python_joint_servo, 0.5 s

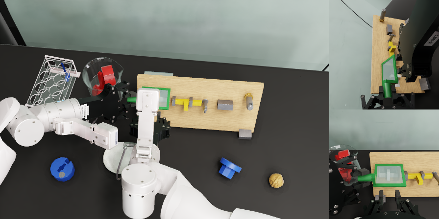R joints 72 7 -98 -75 104 -1 -66, 591 52 138, 84 4 -54, 5 -100 0, 23. L joints -52 33 53 -60 7 -23 -34, 625 107 149, 52 -74 -42, -65 -3 -76, 16. Camera 192 -28 1007, 44 6 -90, 13 -99 0
right.servo_j([1.262, 0.129, -1.706, -1.317, 1.821, -0.010, -1.145])
right.gripper.move(0.023)
left.servo_j([-0.905, 0.572, 0.932, -1.054, 0.115, -0.410, -0.597])
left.gripper.move(0.016)

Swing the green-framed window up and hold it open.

right.servo_j([1.262, 0.129, -1.703, -1.314, 1.824, -0.008, -1.145])
right.gripper.move(0.022)
left.servo_j([-1.005, 0.497, 0.926, -0.909, 0.102, -0.448, -0.653])
left.gripper.move(0.013)
